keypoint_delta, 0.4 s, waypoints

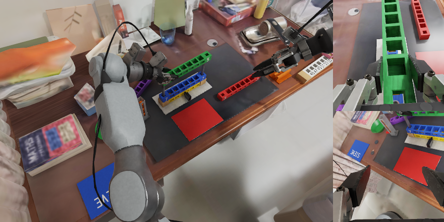R 264 501 440, -77 63 -1, 38 48 79, 73. L 22 642 554, 64 62 45, 56 1 -83, 32. Camera 814, -1 86 52, 100 1 0

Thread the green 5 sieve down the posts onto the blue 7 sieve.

R500500500500500500500500500 L495501506481503522517505470
